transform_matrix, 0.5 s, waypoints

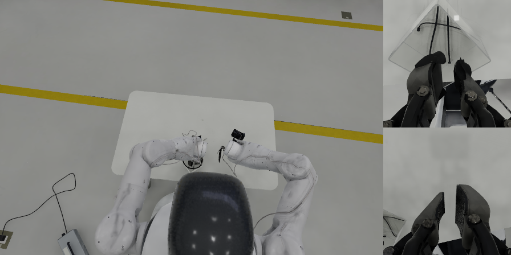R 473 -165 102, 31 -5 -95, -37 -93 -7, 12. L 409 36 60, 0 0 -100, -7 -100 0, 10. Camera 26 37 1359, 42 3 -91, 10 -99 2
right matrix: 0.877 -0.366 0.310 0.473 -0.369 -0.928 -0.052 -0.165 0.306 -0.069 -0.949 0.102; gripper: 0.012
left matrix: 0.997 -0.072 0.005 0.409 -0.072 -0.997 0.004 0.036 0.004 -0.005 -1.000 0.060; gripper: 0.010

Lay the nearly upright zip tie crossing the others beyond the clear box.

right matrix: 0.877 -0.366 0.310 0.473 -0.369 -0.928 -0.052 -0.165 0.307 -0.069 -0.949 0.102
left matrix: 0.998 -0.065 0.003 0.407 -0.065 -0.998 0.003 0.036 0.003 -0.003 -1.000 0.009
